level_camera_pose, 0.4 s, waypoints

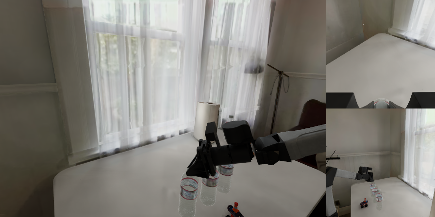R 97 358 462, -88 36 31, 33 0 94, 24. Camera 551, 0 28 96, 100 -1 0
R524589365412536531533500594024

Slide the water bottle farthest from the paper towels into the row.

R524589365412537531533500594054
